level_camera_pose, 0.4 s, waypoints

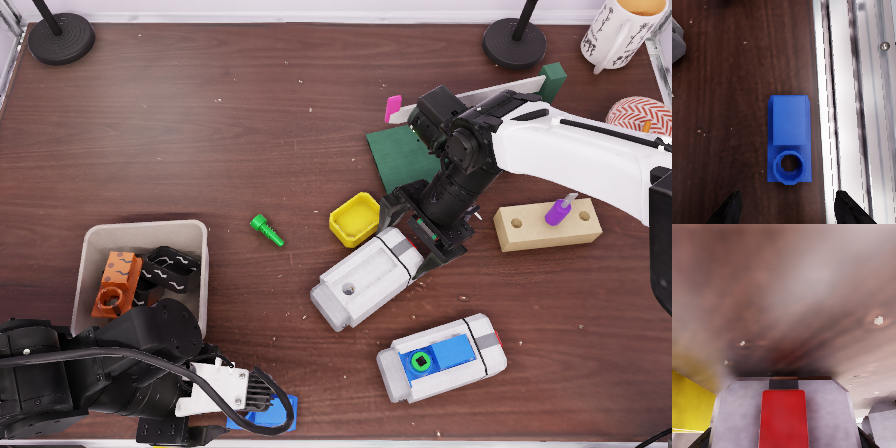R 94 683 280, -44 83 -33, 61 1 -79, 74. L -128 643 78, 51 86 -2, -4 0 -100, 55. Camera 723, 0 90 43, 100 0 0
R523671320456583467561501421074 L468661269551586498496500400055

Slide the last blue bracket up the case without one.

R523671320456583467561501421032 L475671270552585499496501400055
